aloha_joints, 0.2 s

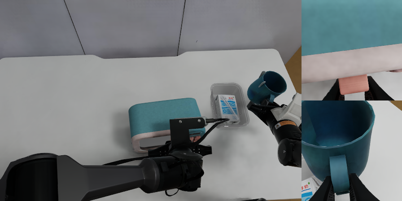R joints -27 85 -13 -10 -40 17, 308 -411 136, 83 -21 -52, -37 -90 -23, 14. L joints -77 125 -89 40 54 -100, 207 -121 96, 49 -7 -87, -3 -100 7, 19. Camera 11 -30 720, 49 -3 -87, -6 -100 0
[-1.347, 2.190, -1.558, 0.697, 0.950, -1.745, 0.19, -0.463, 1.475, -0.230, -0.172, -0.694, 0.305, 0.14]

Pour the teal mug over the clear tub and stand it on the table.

[-1.343, 2.192, -1.556, 0.707, 0.961, -1.754, 0.17, -0.600, 1.556, -0.274, -0.290, -0.741, 0.184, 0.00]
